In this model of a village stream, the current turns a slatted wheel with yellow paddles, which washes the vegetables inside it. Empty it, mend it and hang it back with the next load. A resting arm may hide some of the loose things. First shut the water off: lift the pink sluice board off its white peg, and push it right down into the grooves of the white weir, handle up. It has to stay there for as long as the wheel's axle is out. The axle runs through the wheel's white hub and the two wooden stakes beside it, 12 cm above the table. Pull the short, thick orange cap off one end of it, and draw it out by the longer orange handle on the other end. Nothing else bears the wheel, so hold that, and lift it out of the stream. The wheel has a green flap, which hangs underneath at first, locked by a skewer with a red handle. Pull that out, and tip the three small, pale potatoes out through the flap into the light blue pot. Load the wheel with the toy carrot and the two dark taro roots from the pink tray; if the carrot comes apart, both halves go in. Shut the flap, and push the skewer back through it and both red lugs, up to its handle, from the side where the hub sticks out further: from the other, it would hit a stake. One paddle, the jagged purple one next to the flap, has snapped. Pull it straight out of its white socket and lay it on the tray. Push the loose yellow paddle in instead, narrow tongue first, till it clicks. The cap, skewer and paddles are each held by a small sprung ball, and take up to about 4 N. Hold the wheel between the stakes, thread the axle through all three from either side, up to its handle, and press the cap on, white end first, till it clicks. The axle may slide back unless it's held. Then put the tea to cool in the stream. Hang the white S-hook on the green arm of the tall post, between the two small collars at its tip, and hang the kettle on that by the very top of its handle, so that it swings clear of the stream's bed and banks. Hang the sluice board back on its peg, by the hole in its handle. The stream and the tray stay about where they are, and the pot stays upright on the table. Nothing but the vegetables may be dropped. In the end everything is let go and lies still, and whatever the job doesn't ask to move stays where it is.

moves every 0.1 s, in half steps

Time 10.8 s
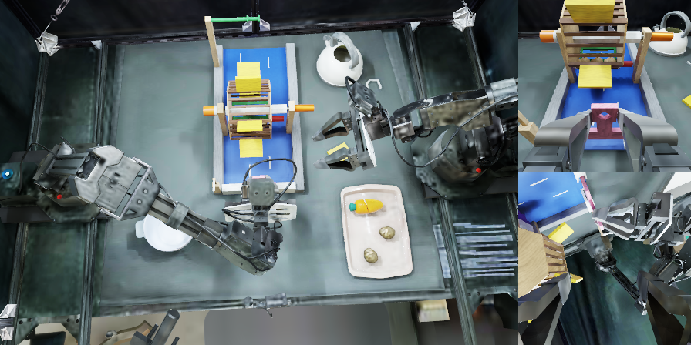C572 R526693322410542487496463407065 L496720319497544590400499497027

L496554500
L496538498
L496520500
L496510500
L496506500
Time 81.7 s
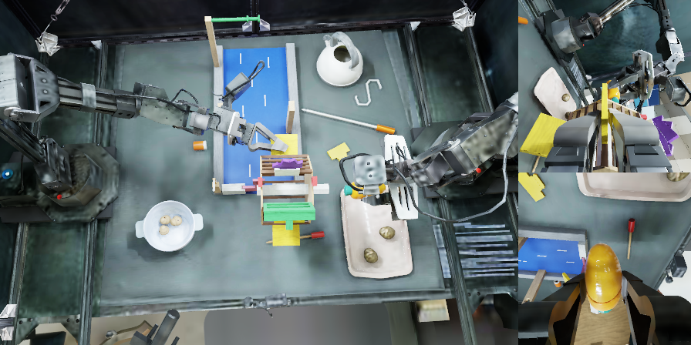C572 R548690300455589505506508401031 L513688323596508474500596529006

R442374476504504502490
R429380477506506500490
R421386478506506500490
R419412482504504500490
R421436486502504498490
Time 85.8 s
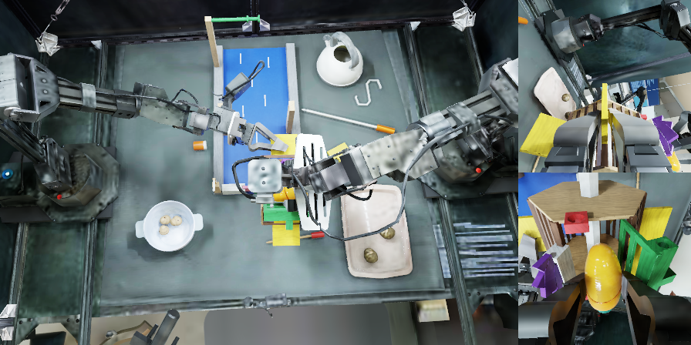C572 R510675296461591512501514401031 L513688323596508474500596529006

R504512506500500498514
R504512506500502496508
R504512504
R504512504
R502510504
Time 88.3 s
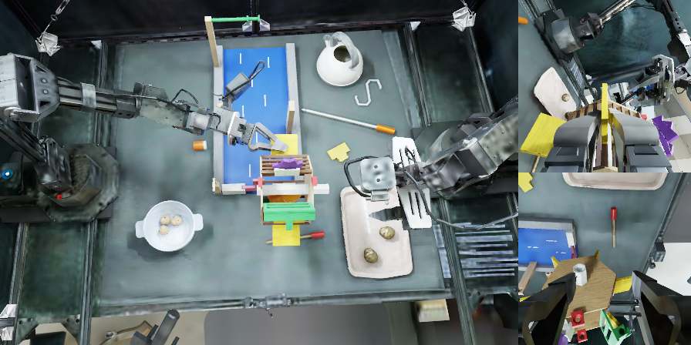C572 R549681293456590500507503400053 L513688323596508474500596529006

R537560489
R545570485500498504500
R533550484
R533552484
R537562487500498502500
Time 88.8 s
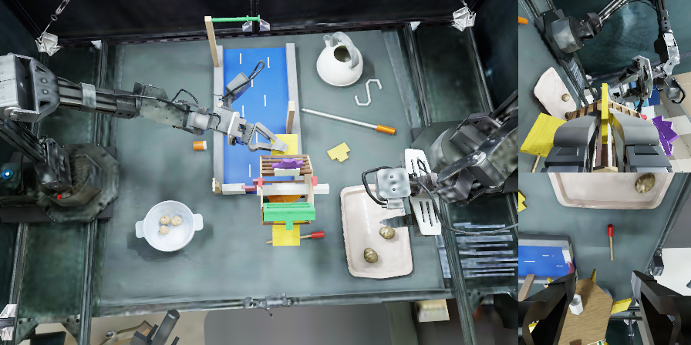C572 R557692292453588499506501400053 L513688323596508474500596529006

R543572485
R531554488
R529556488502496502500
R533564488
R541574485502498502500
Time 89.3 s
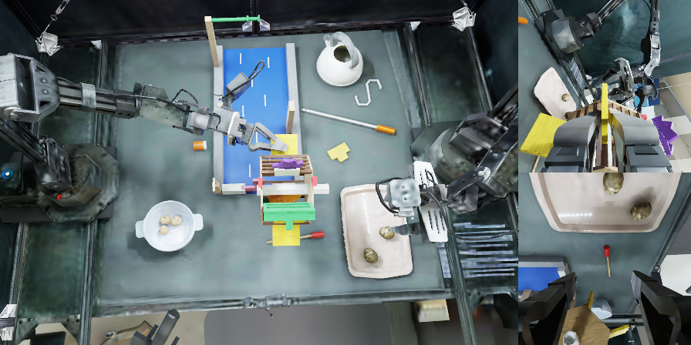C572 R564703291451587498505500400053 L513688323596508474500596529006

R531556490
R529558490
R533568492
R539576489504498502500
R531558490504496502500
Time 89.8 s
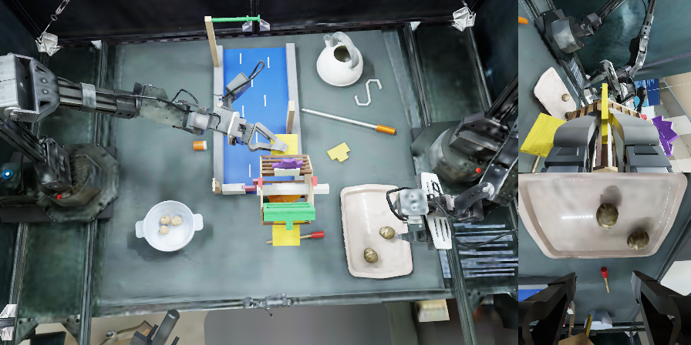C572 R572717289449586497503498400053 L513688323596508474500596529006

R527552494506494500500
R522548496506496500500
R522546496
R520540497
R516534497504498500500
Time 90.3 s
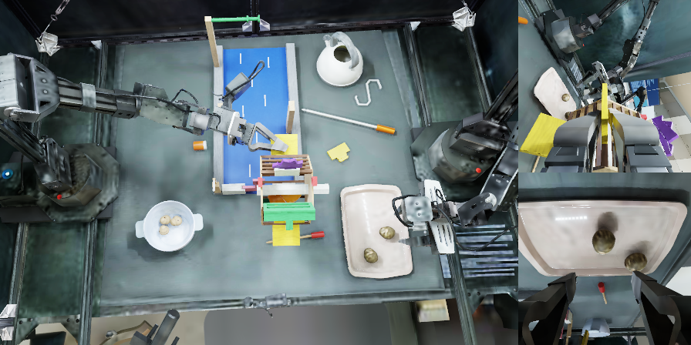C572 R576724288449586497504499400053 L513688323596508474500596529006

R514530499
R512528499
R512526501506496500500
R512526503506498500500
R512524501
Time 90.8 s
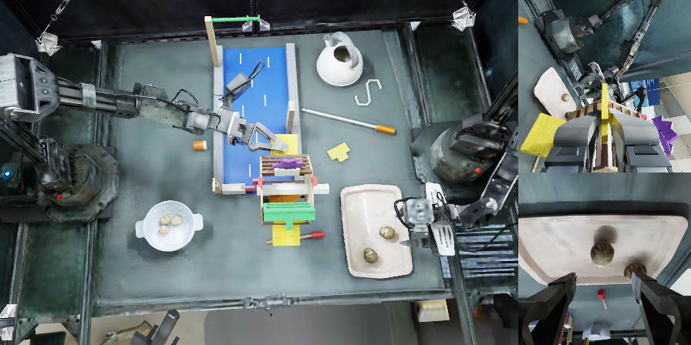C572 R578728287448585497503498400053 L513688323596508474500596529006

R510520501506496500500
R506514500506496500500
R506512502
R504510502
R504510502
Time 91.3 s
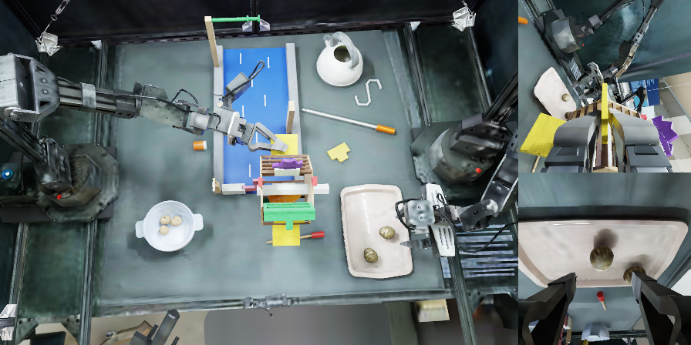C572 R578729287448585497504499400053 L513688323596508474500596529006

R504510502
R504508502
R502504502
hold
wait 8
R490520499
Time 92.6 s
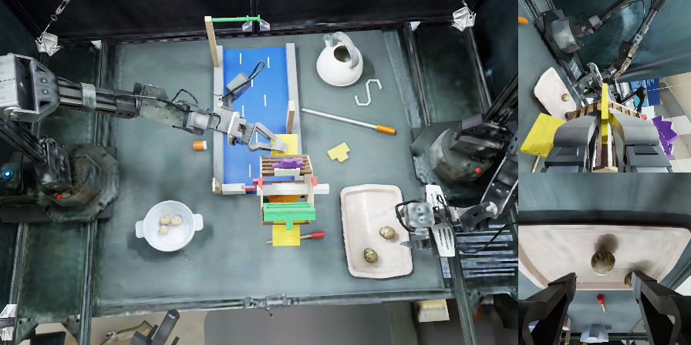C572 R578731287448585498505501400053 L513688323596508474500596529006

R478540500
R470552500
R464554503
R476534504
R488516503
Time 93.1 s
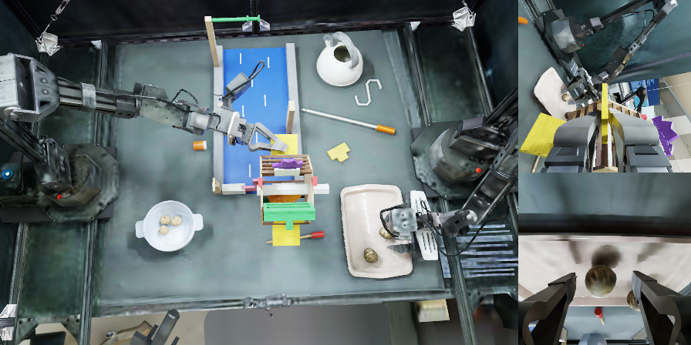C572 R574740287448585498505501400053 L513688323596508474500596529006

R494504504500502500468
R498500506500502500468
R498500504498502500481
R498500504498502500491
R498500504500504500491
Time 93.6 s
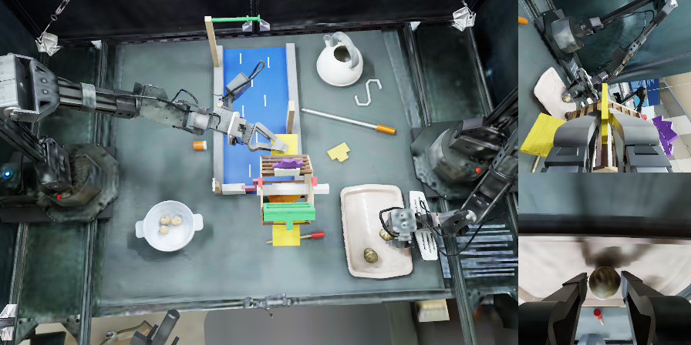C572 R573740287448585497506500400031 L513688323596508474500596529006

R498500504500504500491
R496462504
R494424504
R478394498500502500490
R464384493
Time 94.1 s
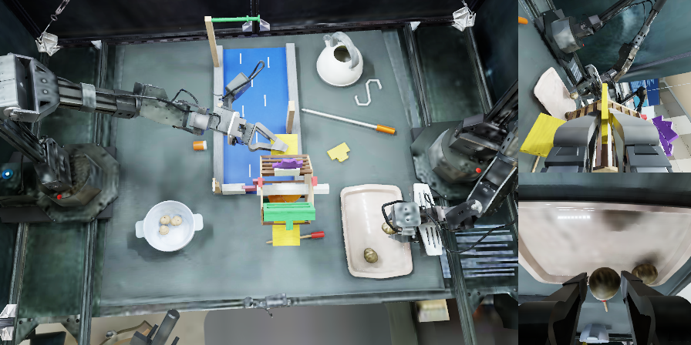C572 R572728289449586500506503400031 L513688323596508474500596529006

R450382496500504500490
R442380496502504502490
R438378496
R436378497502502502490
R434376497502502502490
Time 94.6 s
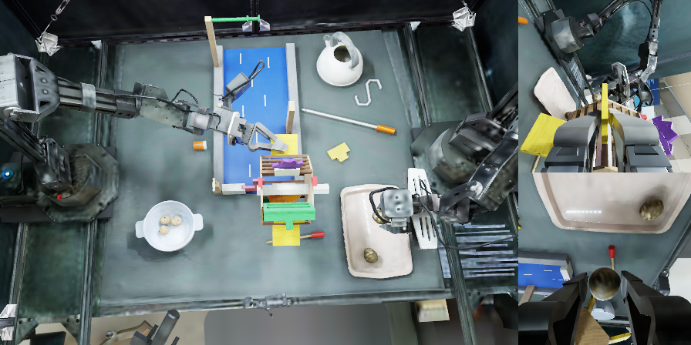C572 R560705291450586505504508400031 L513688323596508474500596529006

R434378499502502502490
R432380501502502500490
R432380503502502500490
R428382503502500500490
R425384505502500500490
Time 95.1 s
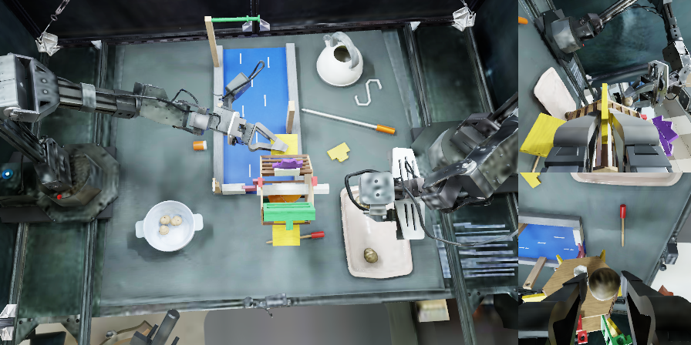C572 R547684293452587509503512401031 L513688323596508474500596529006

R417388506502502500490
R411392508502502498490
R413418508500502496490
R415440506498502498490
R420454502498502498490
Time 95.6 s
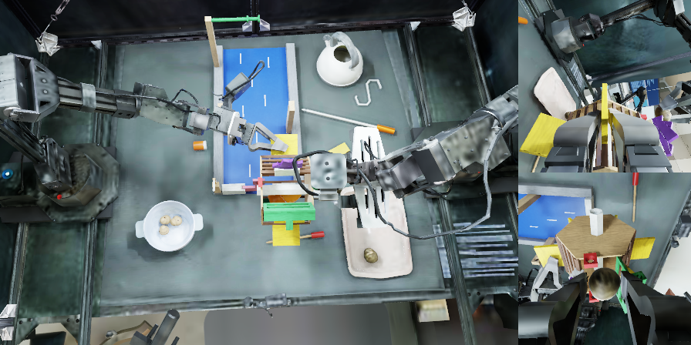C572 R528667295458590514502516401031 L513688323596508474500596529006

R422478498498502498490
R430494493496500498490
R438502494
R450498494496500502490
R464490493
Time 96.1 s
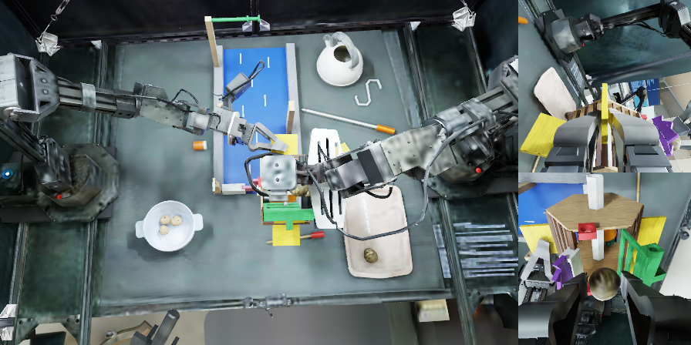C572 R515670296463592514501516401031 L513688323596508474500596529006

R476492494
R484496495496498504490
R484498495496496504490
R486498497498496506490
R488498497498498506490
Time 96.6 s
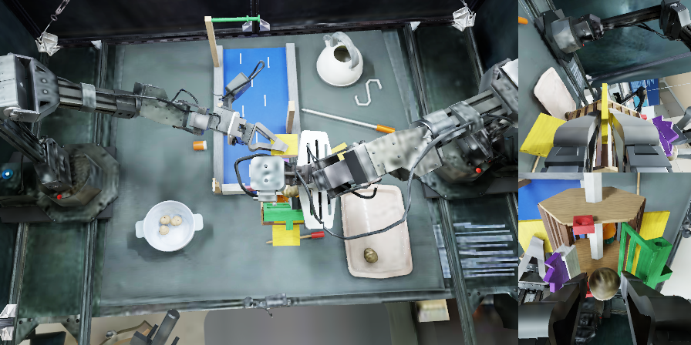C572 R512672296464592514501515401031 L513688323596508474500596529006

R490500497
R492502497
R492500499
R494494498
R496492496
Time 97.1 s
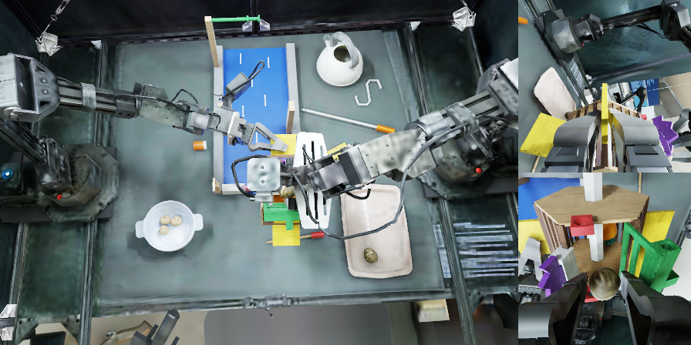C572 R511675296464592514501515401031 L513688323596508474500596529006

R496490494
R498488494
R498488496
R496486494
R498486494
R500488496
R500488498
R500488498
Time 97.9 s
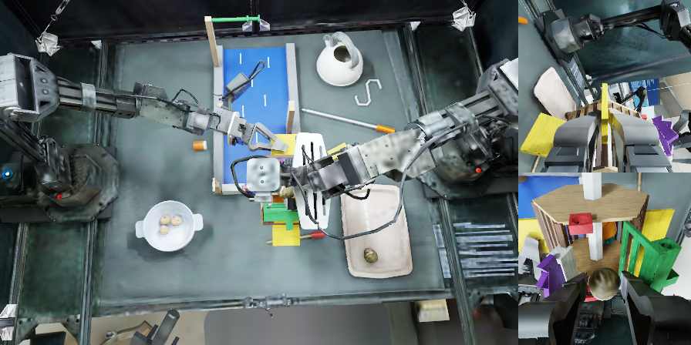C572 R510675296463592513501515401031 L513688323596508474500596529006

R500490500
R500492500
R500496500
R498496500
hold
